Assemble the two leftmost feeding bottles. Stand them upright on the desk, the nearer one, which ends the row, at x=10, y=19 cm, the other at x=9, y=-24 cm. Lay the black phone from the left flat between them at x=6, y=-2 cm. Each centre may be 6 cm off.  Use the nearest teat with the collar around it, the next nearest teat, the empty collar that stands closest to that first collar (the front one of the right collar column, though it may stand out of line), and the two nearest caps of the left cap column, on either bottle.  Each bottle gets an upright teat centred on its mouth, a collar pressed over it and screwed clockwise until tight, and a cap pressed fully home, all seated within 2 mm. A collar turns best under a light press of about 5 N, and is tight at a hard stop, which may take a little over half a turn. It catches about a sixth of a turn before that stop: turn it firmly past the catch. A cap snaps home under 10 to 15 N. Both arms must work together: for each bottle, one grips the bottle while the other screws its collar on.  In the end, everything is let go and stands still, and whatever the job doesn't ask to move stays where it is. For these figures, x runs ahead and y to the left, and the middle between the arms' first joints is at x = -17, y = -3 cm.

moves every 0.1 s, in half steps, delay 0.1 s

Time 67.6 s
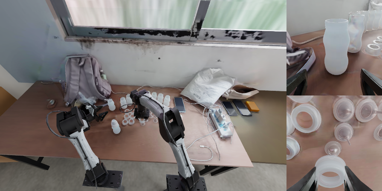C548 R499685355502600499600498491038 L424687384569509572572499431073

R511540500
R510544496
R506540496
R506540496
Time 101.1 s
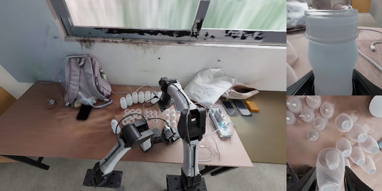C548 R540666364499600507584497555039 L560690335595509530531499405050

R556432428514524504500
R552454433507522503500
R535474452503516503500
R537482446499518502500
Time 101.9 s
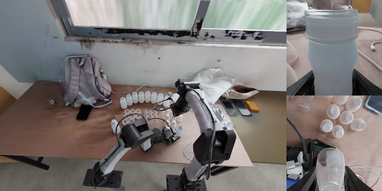C548 R555652344500599511593496537039 L560690335595509530531499405050

R539508438491518501500
R538510440491518501500
R524520462494512500500
R512532477494508500500
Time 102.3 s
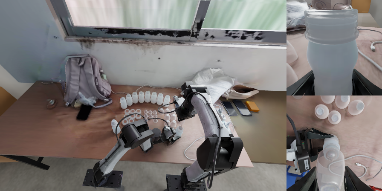C548 R560653336501600507595497531039 L560690335595509530531499405050

R509536484491506501500
R507534488493506501500
R507532494494506500500
R505532493494504500500
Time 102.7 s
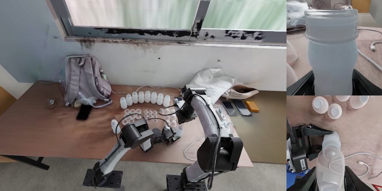C548 R561657334501600503595499530039 L560690335595509530531499405050

R504530495494504500500
R504532495493504501500
R504532495493504501500
R505532493493504501500
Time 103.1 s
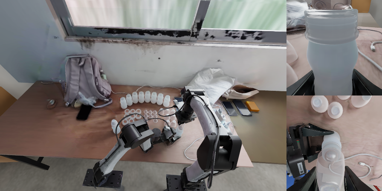C548 R561660334501600501595499530039 L560690335595509530531499405050

R505528493494504500500
R504522495
R504518495
R504516495
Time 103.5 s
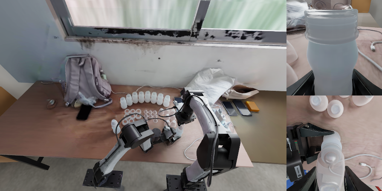C548 R561662334501600500596500529039 L560690335595509530531499405050

R502516494
R502514494
R502510494
R503506499
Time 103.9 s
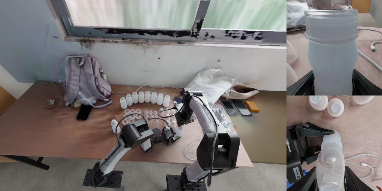C548 R561663333501600499596500529039 L560690335595509530531499405050

R503504499
hold
hold
hold
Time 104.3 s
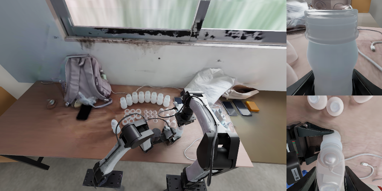C548 R561664333501600498596500528039 L560690335595509530531499405050

hold
R500502500
R501504498
R500504496
R500504496
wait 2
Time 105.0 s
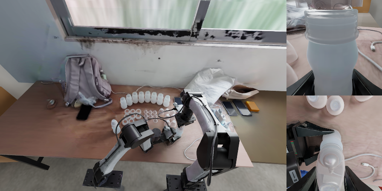C548 R561665333501600497596500528039 L560690335595509530531499405050

R500496500
R500496500
R501496498
R501496498
R500494500
R500494500
R500494500
R500494500
R500494500
hold
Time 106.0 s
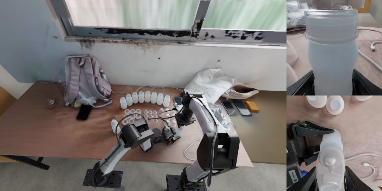C548 R561665332501600498596500528039 L560690335595509530531499405050

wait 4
R501498498
hold
hold
hold
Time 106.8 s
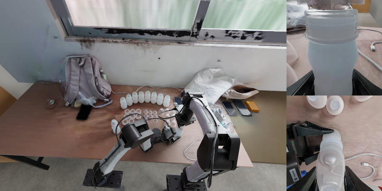C548 R561665332501600498596500528039 L560690335595509530531499405050

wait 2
R499504497
R499506497
R499506497
R499506497
R498504499
hold
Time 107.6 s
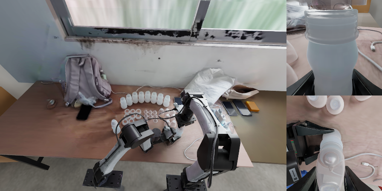C548 R561665332501600498596500528039 L560690335595509530531499405050

hold
hold
hold
hold
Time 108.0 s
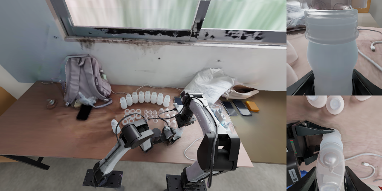C548 R561665332501600498596500528039 L560690335595509530531499405050

hold
R500502500
R500506500
R500506500
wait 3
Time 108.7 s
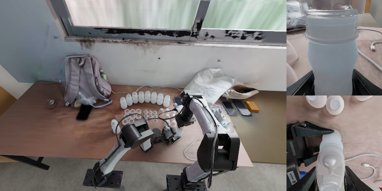C548 R561666332501600498596500528039 L560690335595509530531499405050

hold
R501504498
R501510498
R501508498
R501504498
hold
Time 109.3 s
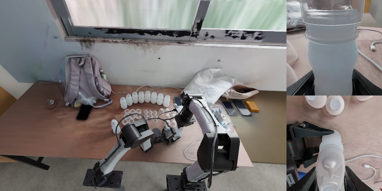C548 R561667332501600498596500528039 L560690335595509530531499405050

hold
R498506499
R498512499
R501512498
R501514498
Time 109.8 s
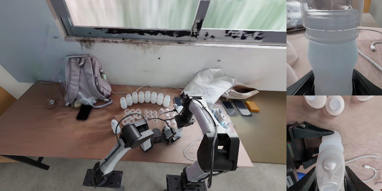C548 R561668332501600499596500528039 L560690335595509530531499405050

R501520498
R499520497
R499518497
R499516497
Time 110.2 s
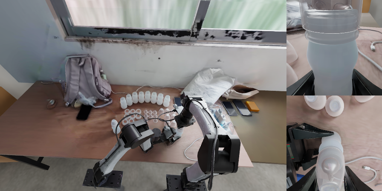C548 R561668332501600501596499528039 L560690335595509530531499405050

R501516498
R501516498
R501516498
R499516497
R499514497
R501508498
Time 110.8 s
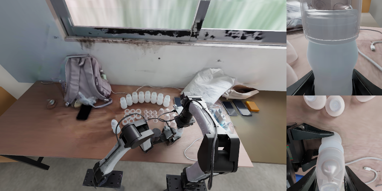C548 R561670332501600500596499528039 L560690335595509530531499405050

R501506498
R501506498
R501506498
R499506497
R499506497
R499506497
R501506498
R501506498
R501506498
R499504497
R499500497
R498500499497500501515 L500500500500500500525
R499500502497500501515 L500500500500500500525
R500498500500500500509 L499500502500500500521
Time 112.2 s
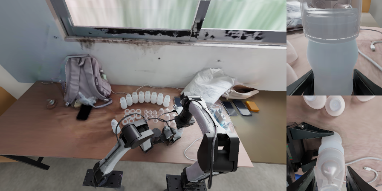C548 R561670332500600499596500528049 L560691335595510530531499405063

R499490502 L503488503
R499486502 L505488504
R501484503 L503490503
R500472504 L478484495502498501500
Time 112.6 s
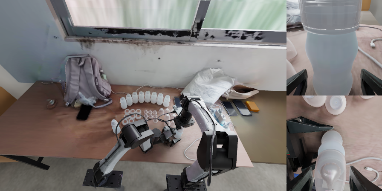C548 R561671332500600497596500528053 L560692335595511530531499405074

R500458504 L451478488500500506500
R500448511509500499500 L426466486497496512500
R501446518511500500500 L420452489498494514500
R502452516511500500500 L426440500502492510500
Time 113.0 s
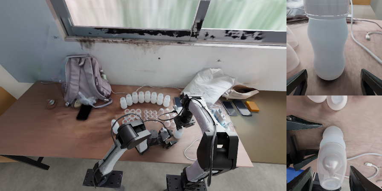C548 R561668330500600494596501528053 L551692331593520530531497405074

R502456516513500501500 L432426507505488509524
R503460514515502500500 L432426513504484512524
R504458510517502501500 L430422518504480510512
R508454508519504501500 L427416524505478509500
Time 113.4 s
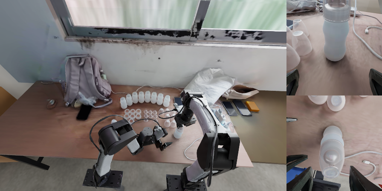C548 R561665331500600496596501528053 L540686330589531533537496407097

R510452506519506501500 L425424525504476512500
R510456508519506501500 L436436523505480509500
R508460508518506503500 L436434523506480507500
R508460506518506503500 L428444522501478513500
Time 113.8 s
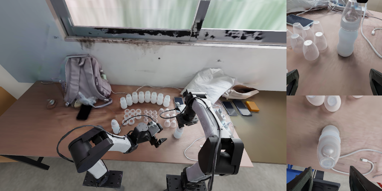C548 R563662330500600500597500525053 L529676332582540541546496411098

R507464505516506502500 L440448519502480510500
R505464504516506504500 L442434526506480507500
R506466502516506504500 L435436527502478510500
R505468504516506504500 L443428533506480507500
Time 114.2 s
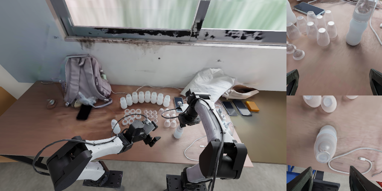C548 R565659330501600504597499522053 L517674332572552545555496417098

R503468503516504504500 L447410539510480502500
R502470501515504506500 L439418538506480507500
R503472499515506506500 L432422534505478509500
R503474499513504505500 L431418536506478507500
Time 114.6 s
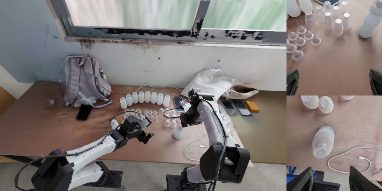C548 R566657329500600507598499519053 L506669334562561549564496424098

R500476500513504505500 L428420537506478507500
R500480500511504505500 L424424538503478508500
R500482500511504505500 L448434532507484505500
R500482500511504505500 L446436532507484505500
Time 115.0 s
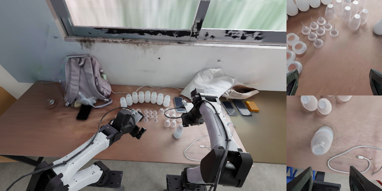C548 R567656329499599510598499517053 L494662338550568553574497433098

R500482500511504505500 L436440530503484508500
R500482500511504505500 L422436532501480509500
R500484500509502504500 L447438528507486505500
R500486500509502504500 L448442526505488504500
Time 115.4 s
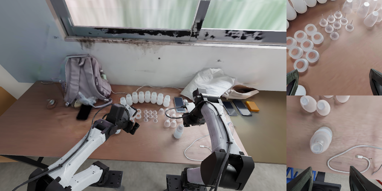C548 R568654328499599512599499515053 L483658341540574554582498442098

R500486500511502505500 L435448525499486508500
R500484500512504503500 L424444531496482509500
R498486499512502503500 L448452526500490504500
R497486501509502504500 L449454524500490504500
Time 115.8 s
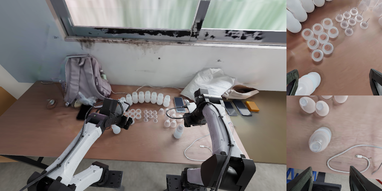C548 R568653328499599515599499514053 L471653344530579553588500452098

R500488500509502504500 L439458522495488507500
R500486500509502504500 L425452530495484507500
R499486502509502504500 L446458525500490504500
R497486501511502505500 L444464525498492504500
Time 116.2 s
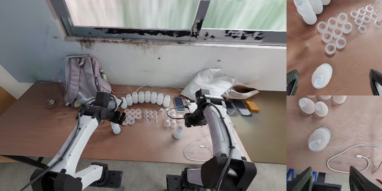C548 R569653327499599516599499513053 L461650347521584550592500461098

R499486502512502503500 L436470523496490505500
R500484500512502503500 L422470531493488506500
R497486501509502504500 L445472523498494504500
R497488501509502504500 L444476526500494504500
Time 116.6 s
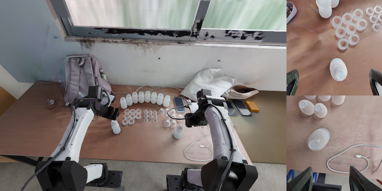C548 R570652327499598518599499511053 L449649351514588545595500470098

R499488502509502504500 L435482525498494504500
R500488500509502504500 L422486532494490504500
R499488502510502502500 L443486524497494503500
R497488501510502502500 L444490525498496504500
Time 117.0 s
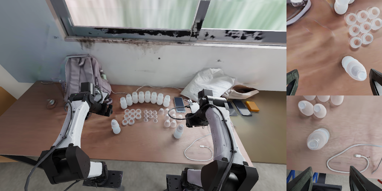C548 R570652327499598519599499510053 L438649354510591540597500477098

R497488501510502502500 L437494526498496504500
R499488502509502504500 L422502532498494504500
R499488502509502504500 L443500524
R499488502509502504500 L445502523498498504500
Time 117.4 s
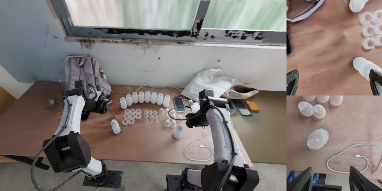C548 R570651326499598520600499509053 L428652358506593536599500483098

R497488501510500502500 L441502528500498504500
R497488501510502502500 L426512532498496504500
R497488503509502504500 L443508524
R499490502509502504500 L441508528500498504500
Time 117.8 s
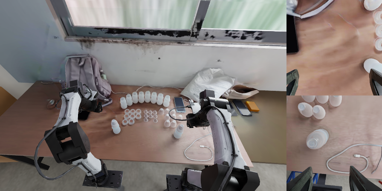C548 R571651326499598522600499509053 L419656361505595532599499487098

R499490502509502504500 L435506532500498504500
R499488502510500502500 L420514536500496504500
R497488503510500502500 L437510526
R497488503507500503500 L437510526500498504500
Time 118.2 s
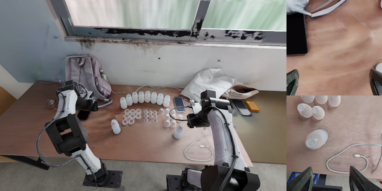C548 R571650326499597523600499507053 L409661365504596529599499490098

R498490504507502503500 L431508532500496506500
R499488502509502504500 L418516535498494506500
R497488501507500503500 L437514522496496505500
R497488503510500502500 L439520518498498506500
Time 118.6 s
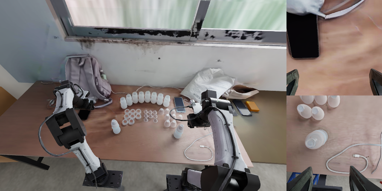C548 R572650326500597524600499507053 L399665370503596527600499493098

R497488503510500502500 L436522523498498506500
R497488501510500502500 L424532527498496506500
R497488501507500503500 L440526519
R497490503507500503500 L450534516
